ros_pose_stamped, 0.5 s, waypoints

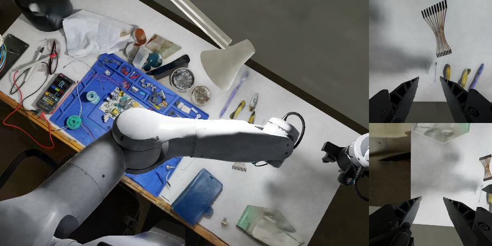R 377 -374 132, -5 1 -100, 23 97 0, 45. L 420 -184 57, 29 -8 -95, 23 97 -1, 44. Camera 155 -15 965, 24 8 -97, 33 -94 0
right_pose: {position: {x: 0.3773, y: -0.3739, z: 0.1321}, orientation: {x: -0.114, y: -0.993, z: -0.004, w: 0.026}}
right_gripper: {position: 0.0448}
left_pose: {position: {x: 0.4200, y: -0.1843, z: 0.0569}, orientation: {x: 0.114, y: 0.982, z: -0.023, w: 0.152}}
left_gripper: {position: 0.0437}

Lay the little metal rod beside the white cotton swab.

right_pose: {position: {x: 0.3773, y: -0.3740, z: 0.1320}, orientation: {x: -0.114, y: -0.993, z: -0.004, w: 0.025}}
right_gripper: {position: 0.0453}
left_pose: {position: {x: 0.4021, y: -0.0196, z: 0.0728}, orientation: {x: 0.113, y: 0.982, z: -0.022, w: 0.153}}
left_gripper: {position: 0.0448}
